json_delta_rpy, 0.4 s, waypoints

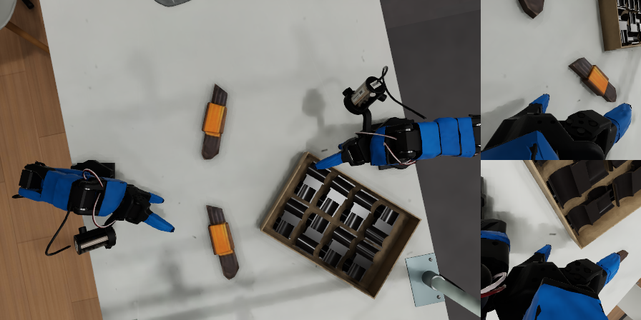R 4 -187 59, 2 40 -92, -34 87 37, 81. L -57 172 61, -24 -61 -76, -63 -50 60, 81. Camera 1 4 710, 2 0 -100, -14 -99 -1

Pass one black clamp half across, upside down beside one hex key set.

{"right": {"position": {"x": -14.4, "y": 21.6, "z": 0.8}, "rotation": {"roll": -9.5, "pitch": -8.2, "yaw": 33.9}, "grip": 0.43}, "left": {"position": {"x": 4.5, "y": -36.9, "z": 18.5}, "rotation": {"roll": 0.7, "pitch": 25.7, "yaw": 25.1}, "grip": 0.51}}
